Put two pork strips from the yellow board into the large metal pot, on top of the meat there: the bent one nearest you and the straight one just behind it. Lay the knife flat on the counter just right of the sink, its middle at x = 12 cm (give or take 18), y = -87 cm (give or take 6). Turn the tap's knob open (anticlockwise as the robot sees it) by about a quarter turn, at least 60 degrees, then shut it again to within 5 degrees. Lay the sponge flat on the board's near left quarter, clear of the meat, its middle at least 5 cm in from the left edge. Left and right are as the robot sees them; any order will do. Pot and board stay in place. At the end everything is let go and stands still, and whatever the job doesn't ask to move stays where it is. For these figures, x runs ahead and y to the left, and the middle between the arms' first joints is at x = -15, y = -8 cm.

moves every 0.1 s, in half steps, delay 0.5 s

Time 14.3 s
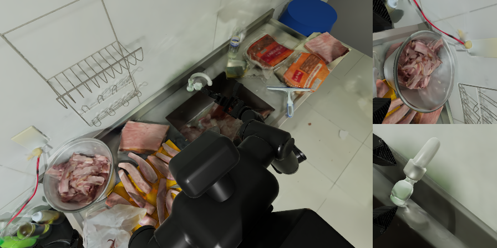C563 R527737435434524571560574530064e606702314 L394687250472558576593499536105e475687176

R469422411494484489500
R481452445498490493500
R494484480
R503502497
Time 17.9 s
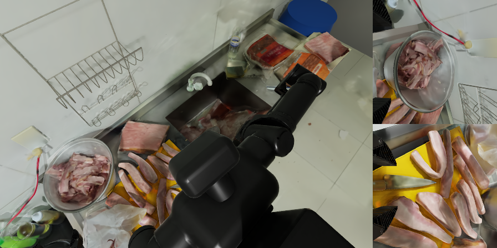C563 R519737306431570481480507598064e611644371 L394687250472558576593499536105e475687176

R499512501501500501476
R499524501500500500476
R500532500499502499481
R499526501500502500492
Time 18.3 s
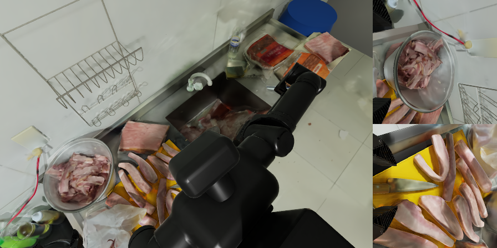C563 R519737306432570481479507598064e611644371 L394687250472558576593499536105e475687176

R500526500
R500528500
R501532501
R501532501
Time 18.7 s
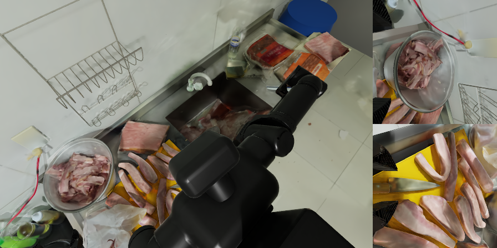C563 R519741306431570481479506598043e614647369 L394687250472558576593499536105e475687176

R501532501
R500522500
R499522501
R500526500
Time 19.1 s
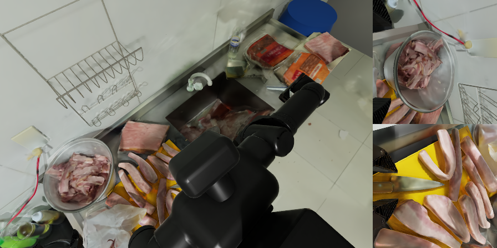C563 R519746306431570481479506598041e618652364 L394687250472558576593499536105e475687176

R501522501
R500510500500500500460
R500502500501500501460
R500502500500500500469
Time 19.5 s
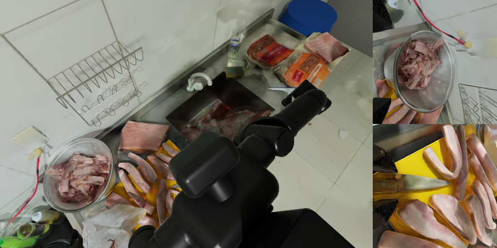C563 R519751306431570481479506598041e620656359 L394687250472558576593499536105e475687176

R500502500500500500479
R501502499500500500479
R500502500500500500479
R503476506
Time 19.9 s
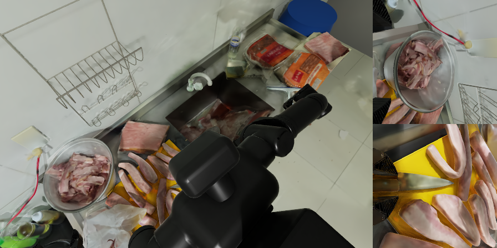C563 R519754306431570481479506598022e621659357 L394687250472558576593499536105e475687176

R504450510
R509422534497498503490
R516414558494498503490
R525420575
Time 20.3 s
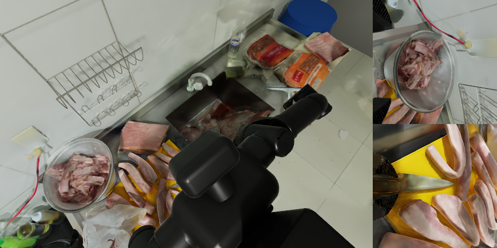C563 R519754306431570481479506598022e620656360 L394687250472558576593499536105e475687176

R531422580497496500490
R531424586
R533428593499500499490
R530424590497500500490
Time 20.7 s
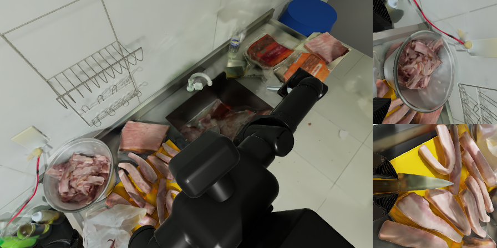C563 R521740314430568480481509598022e607639371 L394687250472558576593499536105e475687176

R530424593499500501490
R519456558
R509490522
hold
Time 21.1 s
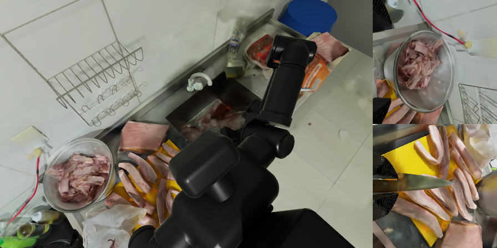C563 R526724329430567476479513597022e585610378 L394687250472558576593499536105e475687176

hold
hold
hold
hold
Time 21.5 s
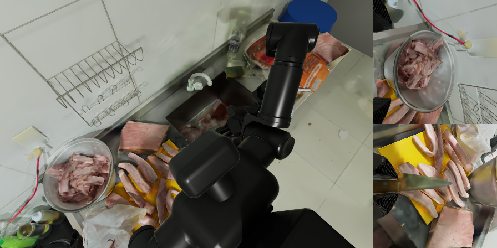C563 R530715341429567476479513597022e577597373 L394687250472558576593499536105e475687176

hold
R504502510501502499490e503498497
R516514541506508497490e517498494
R538530587511516491490e535500490
R563542628515524487490e552500484
R587544657520532486490e565504479
R613544676518540484490e576512476
R639542685515546484490e584522473
R663538683514550486490e590532470
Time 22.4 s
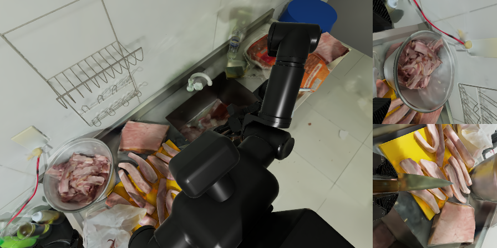C563 R533717349430569482485511598022e581597372 L394687250472558576593499536105e475687176

R679536668510554490490e589544469
R688534648506554494490e583556472
R686536624503552497490e575564475
R677534605501550501490e566572478
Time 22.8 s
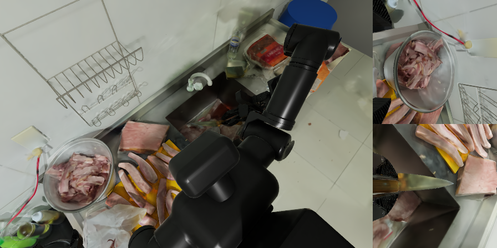C563 R554726383437577508512500599022e594600368 L394687250472558576593499536105e475687176

R660534585499546507490e556576482
R638532573500540511490e545578488
R611528563502534513490e531576494
R589524558502528513490e521570498
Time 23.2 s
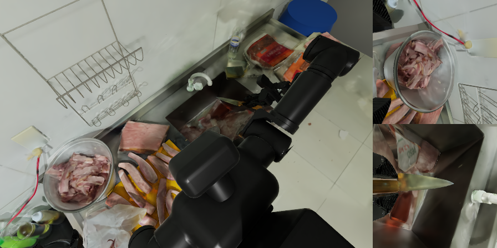C563 R590734413449579533549495587022e610609363 L394687250472558576593499536105e475687176

R566516553503522511490e513562501
R546508547506518511490e506554503
R529504539504512510490e501544504
R519504529503506508490e499534504
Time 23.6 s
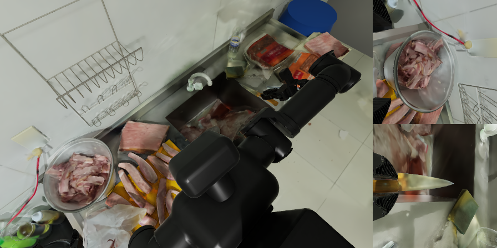C563 R618740429454576547572501569022e619624360 L394687250472558576593499536105e475687176

R510500521501504504490e499520504
R506500508e499506501
R503498503
R504500501
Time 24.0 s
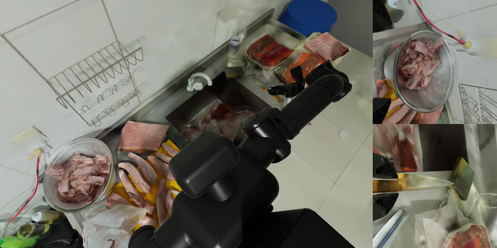C563 R628742438454570554580507559022e622635360 L394687250472558576593499536105e475687176

R504500501
R504500501
R506500500
R504500501
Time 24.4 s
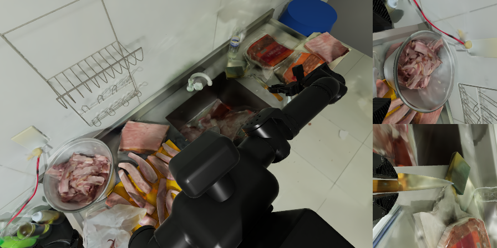C563 R629742441453569555581508558022e621638361 L394687250472558576593499536105e475687176

hold
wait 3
R500512500
R500524500
R499532496
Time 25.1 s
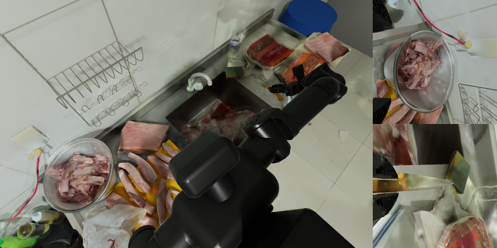C563 R629741441454569556581508558022e621638361 L394687250472558576593499536105e475687176

R500532497
R500532497
R500530497501498499490
R500530497
R499522496
R499522496
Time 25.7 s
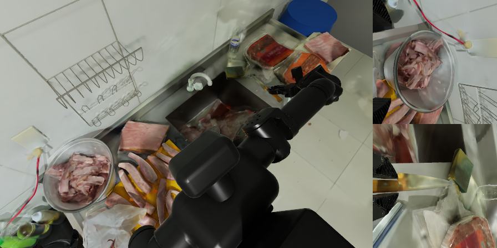C563 R630747441454569556582508557022e620643362 L394687250472558576593499536105e475687176

R500524500
R497518497500500500521
R499506496500500500521
R500500497500500500519
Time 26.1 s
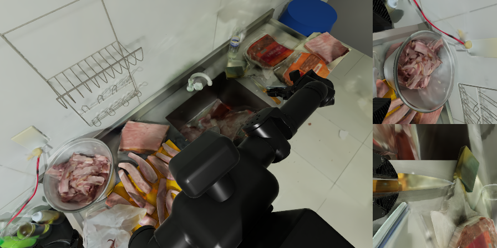C563 R630752441454569556581507558022e618649363 L394687250472558576593499536105e475687176

R501500499500498500509
hold
hold
R497502497
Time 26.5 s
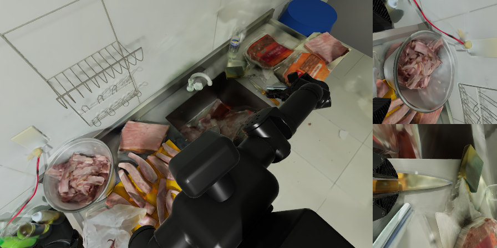C563 R630755441454568557582507557034e617652364 L394687250472558576593499536105e475687176

hold
R499480499
R497460500
R483434514501512501500
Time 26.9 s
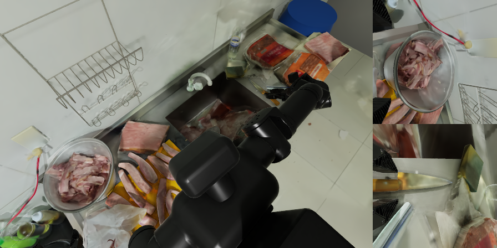C563 R630755441454568557581506558042e618652364 L394687250472558576593499536105e475687176

R462424522501520501500
R437418534503528506500
R426428537503530506500
R416434532503530506500
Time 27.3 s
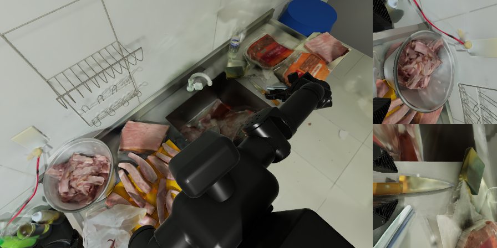C563 R630752440454569556581507559042e619646362 L394687250472558576593499536105e475687176

R417434531501530504500
R417436531501530504500
R420434531503530503500
R447458518503516503500
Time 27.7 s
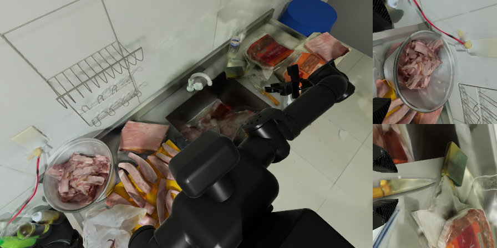C563 R622739444466570563591506542042e623628357 L394687250472558576593499536105e475687176

R473482507
hold
hold
hold
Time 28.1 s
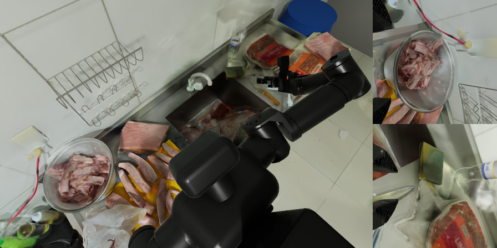C563 R608727450482569570598506519042e623618353 L394687250472558576593499536105e475687176

L500500503e499498499
L497498511497504503500e493494496
L495496523494508506500e483486492
L495496537493512510500e476478488
L498496551493514510500e470470485
L501496562492518511500e462464482
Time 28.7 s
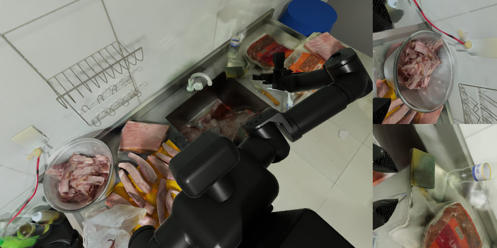C563 R605725451482568571598507518042e623616352 L394687250472558576593499536105e474687176

L505496575492522514500e453456482
L516500587492524514500e447452485
L526504597493526513500e439446488
L538508604496528510500e433442494
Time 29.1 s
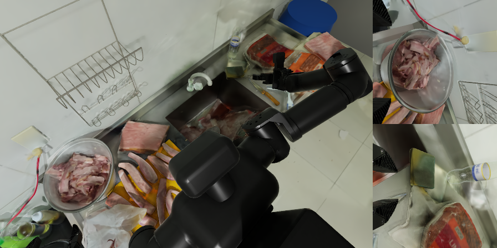C563 R605725451482568571598507518042e623616352 L393686257473559576595506529105e469683174

L551514608497526506500e429438501
L564522609497526503500e424436510
L579528608500526500500e422434517
L591534602500522494500e423436528
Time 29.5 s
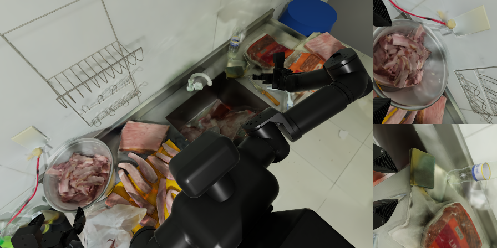C563 R605725451482568571598507518042e623616351 L394684274479560577597518513105e458673171

L602542593498520490500e420438539
L607548582497516486500e420442548
L613558568495510482500e425448558
L611564552491506480500e429454565
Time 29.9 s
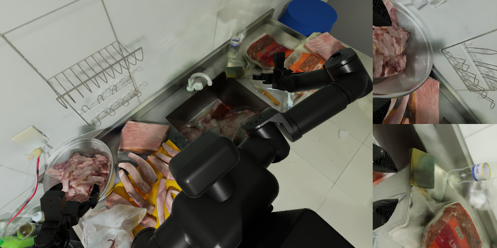C563 R605725451482568571598507518042e623616351 L406687296490559580597522496105e444661173

L611570535486502478500e432460573
L605574521483498478500e438466579
L598580506480496481500e445476583
L590586487474492483500e450480586
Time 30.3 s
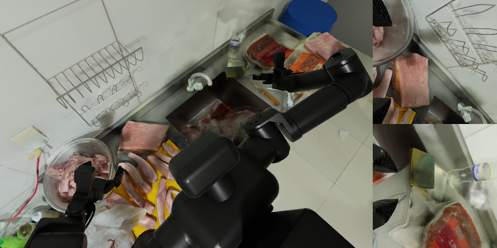C563 R605725451482568571598507518042e623616351 L426695314502560580598514487105e428649182

L580586475470490485500e458486587
L573584462467490488500e465494585
L561582451466488492500e472500584
L553578443466488498500e479504580
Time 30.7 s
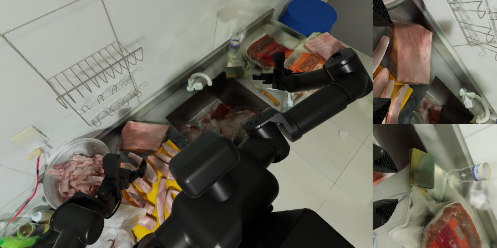C563 R605725451482568571598507518042e623616351 L446709320510567574599498488105e415642198

L547572437467490499500e484506574
L541562434469494500500e488508567
L530552437470494505500e494510558
L523542442473496505500e495510551
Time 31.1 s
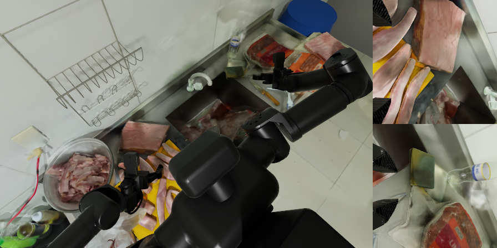C563 R605725451482568571598507518042e623616351 L459725314509581559599489499105e408640214

L519532452480498503500e498508540
L511522463486498503500e499506527
L508514477490498502500e500506517
L504506490e500504508
